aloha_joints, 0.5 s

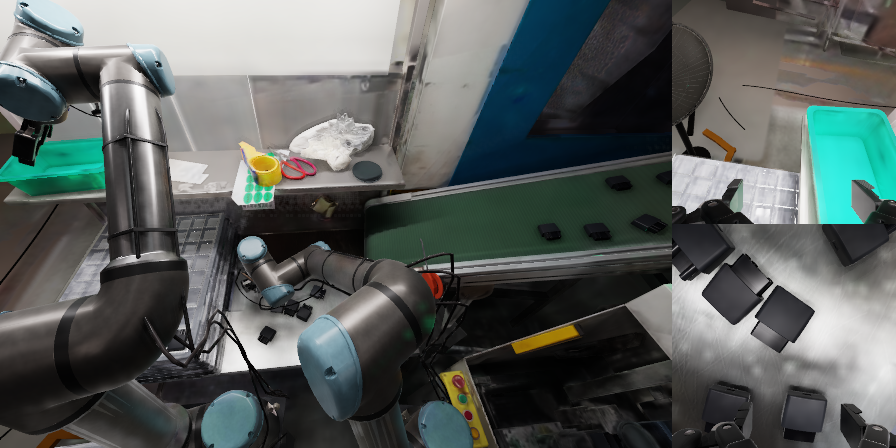R joints 130 -64 103 -141 -94 10, 417 273 66, 21 8 -98, -49 87 -3, 73. L joints 108 -82 53 -74 -51 96, 419 691 604, -3 65 -76, 96 23 16, 88. Camera -76 27 949, 68 0 -74, 4 -100 3
[1.892, -1.436, 0.929, -1.290, -0.889, 1.682, 1.00, 2.277, -1.109, 1.795, -2.467, -1.649, 0.180, 0.84]

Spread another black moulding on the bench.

[1.892, -1.436, 0.929, -1.290, -0.889, 1.682, 1.00, 2.201, -1.224, 1.932, -2.342, -1.598, -0.435, 0.84]
